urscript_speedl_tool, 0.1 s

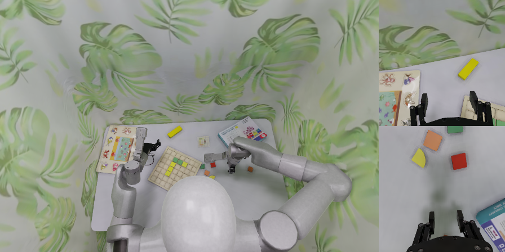R 200 1145 344, -2 100 2, -2 -2 100, 37. L -206 1042 446, 12 59 80, 99 -3 -12, 71. Camera 1216, -1 89 45, 100 1 0

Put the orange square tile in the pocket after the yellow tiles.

speedl(in_tool([-0.261, 0.046, 0.016, 0.01, -0.08, 0.86]), a=5) # right
rq_move(116) # right
speedl(in_tool([0.000, 0.000, 0.000, 0.00, 0.00, 0.00]), a=5) # left
rq_move(0) # left
